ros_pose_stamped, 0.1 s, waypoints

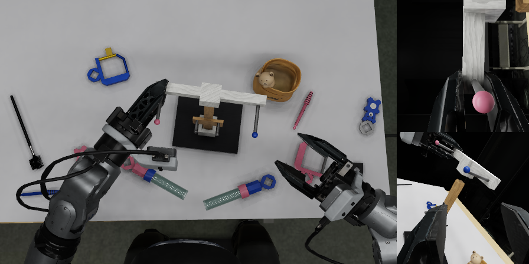R 220 -141 257, 57 81 9, 68 -54 49, 50. L 315 52 282, 79 -61 0, 0 0 -100, 18. Camera 109 0 1028, 18 0 -98, -1 -100 0
right_pose: {position: {x: 0.2203, y: -0.1412, z: 0.2569}, orientation: {x: -0.499, y: -0.455, z: -0.720, w: 0.160}}
right_gripper: {position: 0.0499}
left_pose: {position: {x: 0.3150, y: 0.0518, z: 0.2818}, orientation: {x: -0.310, y: 0.635, z: -0.635, w: 0.311}}
left_gripper: {position: 0.0180}

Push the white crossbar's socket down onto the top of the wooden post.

right_pose: {position: {x: 0.2203, y: -0.1412, z: 0.2568}, orientation: {x: -0.500, y: -0.452, z: -0.721, w: 0.161}}
right_gripper: {position: 0.0505}
left_pose: {position: {x: 0.3149, y: 0.0509, z: 0.2703}, orientation: {x: -0.317, y: 0.633, z: -0.635, w: 0.309}}
left_gripper: {position: 0.0000}
